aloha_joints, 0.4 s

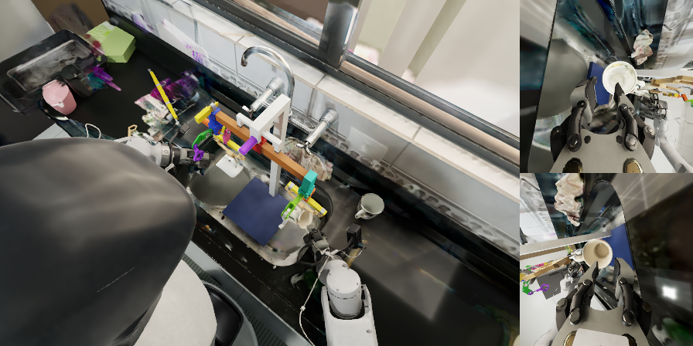R joints -61 -30 48 -110 41 28 17, 442 -144 41, 51 62 -59, -28 -52 -80, 27. L joints 90 -30 -72 -97 -30 -2 -22, 444 290 21, 69 -56 -47, 18 -49 85, 28. Camera 149 -174 931, 35 28 -89, 62 -78 0
[1.568, -0.523, -1.258, -1.701, -0.532, -0.030, -0.387, 0.23, -1.068, -0.531, 0.831, -1.912, 0.709, 0.480, 0.297, 0.23]

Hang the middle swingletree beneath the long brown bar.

[1.632, -0.475, -1.299, -1.731, -0.563, -0.053, -0.376, 0.23, -1.094, -0.477, 0.856, -1.948, 0.737, 0.469, 0.295, 0.23]
